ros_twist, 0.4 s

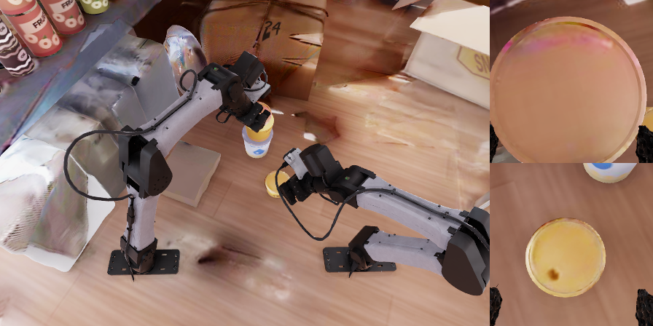R 210 -121 113, 45 41 -79, 66 -75 0, 92. L 372 0 212, 33 -26 -91, -63 -77 0, 92. Camera -199 17 900, 52 0 -86, -1 -100 -1

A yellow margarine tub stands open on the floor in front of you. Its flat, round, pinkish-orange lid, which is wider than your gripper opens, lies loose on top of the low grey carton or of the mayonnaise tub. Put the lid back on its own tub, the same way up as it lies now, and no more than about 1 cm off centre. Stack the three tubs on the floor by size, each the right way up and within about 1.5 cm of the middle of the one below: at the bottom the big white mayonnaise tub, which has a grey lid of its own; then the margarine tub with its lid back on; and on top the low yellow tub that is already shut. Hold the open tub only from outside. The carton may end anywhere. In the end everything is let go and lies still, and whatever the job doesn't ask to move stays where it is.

right_twist: {linear: {x: 0.000, y: -0.001, z: -0.001}, angular: {x: 0.00, y: 0.00, z: -0.02}}
right_gripper: {position: 0.094}
left_twist: {linear: {x: 0.001, y: -0.002, z: 0.001}, angular: {x: 0.00, y: 0.00, z: 0.00}}
left_gripper: {position: 0.090}
